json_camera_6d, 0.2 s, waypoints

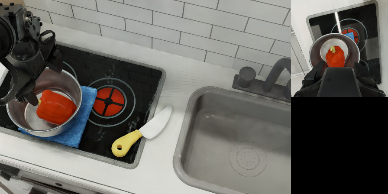R -155 -23 628, 0 40 92, 49 -80 35, 56. Camera 648, 0 -45 -89
{"arm": {"position": [-0.155, -0.023, 0.628], "rotation": [-0.873, -0.449, 0.192, 0.488, -0.798, 0.352], "gripper": 0.056}}

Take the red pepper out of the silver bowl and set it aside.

{"arm": {"position": [-0.153, -0.008, 0.642], "rotation": [-0.902, -0.391, 0.183, 0.432, -0.810, 0.396], "gripper": 0.056}}
